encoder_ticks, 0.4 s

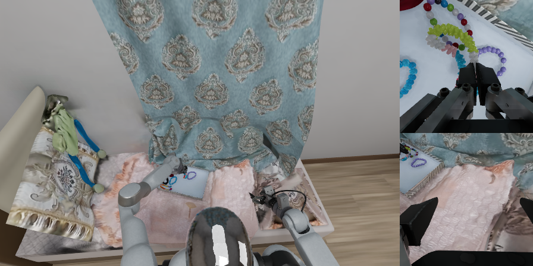R joints -105 43 56 128 47 -34 -8, 413 -315 275, 77 25 -58, 30 -95 -2, 98. L joints -7 -70 67 -47 -131 32 -28, 677 97 71, 31 -26 -91, 12 -94 31, 6. Camera -69 42 1345, 66 -4 -75, -7 -100 0
856,2541,2686,3501,2580,1660,1956,98,1967,1247,2808,1508,559,2415,1730,6

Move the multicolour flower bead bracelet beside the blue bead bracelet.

856,2541,2686,3501,2580,1660,1956,98,1953,1266,2847,1540,555,2467,1825,0
